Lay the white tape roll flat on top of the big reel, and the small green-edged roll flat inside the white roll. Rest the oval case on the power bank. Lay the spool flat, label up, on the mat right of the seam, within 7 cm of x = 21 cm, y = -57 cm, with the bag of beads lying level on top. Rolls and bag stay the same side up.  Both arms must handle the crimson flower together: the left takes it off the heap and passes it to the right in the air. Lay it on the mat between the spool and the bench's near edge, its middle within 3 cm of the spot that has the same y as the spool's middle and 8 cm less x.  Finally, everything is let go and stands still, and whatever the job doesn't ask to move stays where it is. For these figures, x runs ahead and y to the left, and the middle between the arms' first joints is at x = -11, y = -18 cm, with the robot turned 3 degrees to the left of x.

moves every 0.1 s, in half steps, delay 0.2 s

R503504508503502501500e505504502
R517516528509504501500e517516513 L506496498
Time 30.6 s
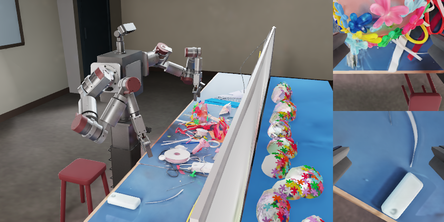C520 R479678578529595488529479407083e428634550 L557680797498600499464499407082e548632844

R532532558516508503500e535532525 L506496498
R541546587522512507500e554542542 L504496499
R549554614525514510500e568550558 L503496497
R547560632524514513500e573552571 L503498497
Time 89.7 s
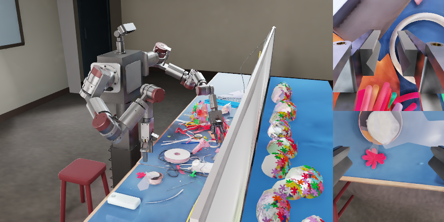C520 R476690595500600500477500403082e443636555 L587719701513584447402501478019e552632806

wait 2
L500498500
L500498500500500500480
L500500500500500500480
L500500500500500500491
hold
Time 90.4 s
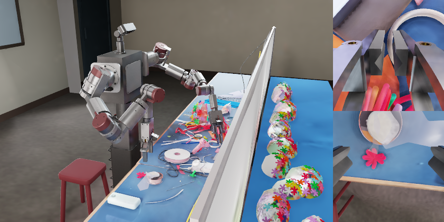C520 R476690595500600500477500403082e443636555 L586719700513584447402501478004e552632806

hold
hold
L500452500
L500406500
L483398483499502498497
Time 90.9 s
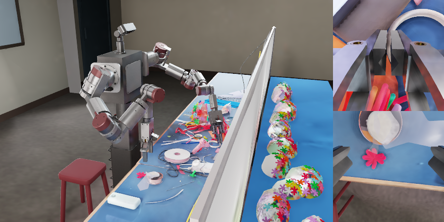C520 R476690595500600500477500403082e443636555 L584718701511585448402500479004e553630806

L467410468499504498497
L459414464499506498497
L456414461
L453412460499506498497
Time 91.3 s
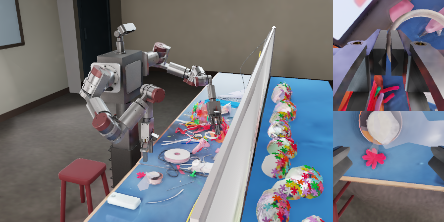C520 R476690595500600500477500403082e443636555 L579698696511585448402500480004e556623805

L452412458499508498497
L452412458
L453414460500504500497
L471446474
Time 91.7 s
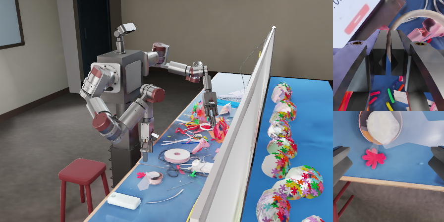C520 R476690595500600500477500403082e443636555 L570681688509585447401500483004e557616799

L492480490
hold
hold
hold
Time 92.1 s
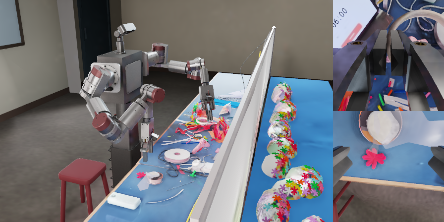C520 R476690595500600500477500403082e443636555 L566672684509584446401501485004e556611792

L486514484e495504487
L445548444501502502497e478512446
L392584399503504503497e455518401
L353600379503508503497e431522376
L332594379500512500497e416524377
L344574400497512497497e416520401
